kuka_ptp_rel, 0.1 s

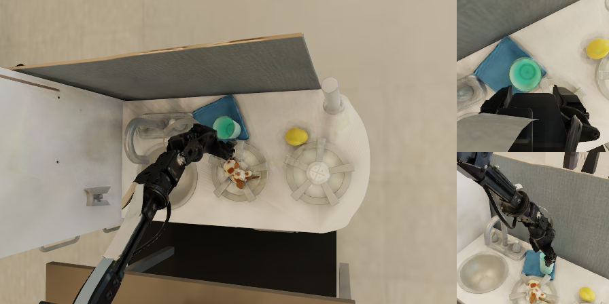R joints 1 34 15 -13 27 37, 387 -16 105, 26 -12 -96, -42 -91 0, 56. Camera 353 -246 732, 2 31 -95, 2 -95 -31

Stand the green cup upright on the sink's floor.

PTP_REL {A1 0.24, A2 0.30, A3 -0.33, A4 -0.66, A5 -0.33, A6 0.86}
